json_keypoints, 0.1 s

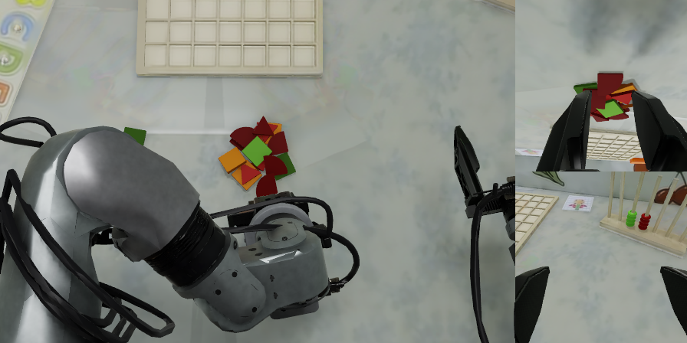R 275 -232 110, 93 19 -32, 20 -98 -1, 82. L 198 -4 43, 35 10 -93, -23 97 1, 29. Camera 151 5 686, 13 1 -99, 3 -100 0
{"right": {"points": [162.9, -254.9, 147.7, 264.6, -182.4, 110.3, 284.5, -282.3, 109.4]}, "left": {"points": [156.0, -15.5, 154.6, 192.9, 20.0, 43.3, 204.1, -28.1, 42.6]}}

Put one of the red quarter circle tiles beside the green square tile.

{"right": {"points": [162.9, -254.8, 147.7, 264.6, -182.5, 110.3, 284.4, -282.3, 109.3]}, "left": {"points": [157.6, -15.2, 150.7, 194.6, 20.1, 39.3, 205.8, -28.5, 38.8]}}
